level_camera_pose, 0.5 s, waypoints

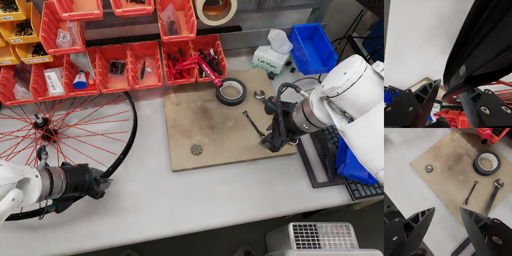R 209 614 317, -29 94 19, 55 0 84, 50. L -233 683 232, 41 83 37, -81 14 58, 28. Camera 771, 0 87 49, 100 0 0
R552654329471594519555500584050 L442671308541583537419514558028

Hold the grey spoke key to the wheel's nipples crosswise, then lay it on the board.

L437659303542583537420515558041
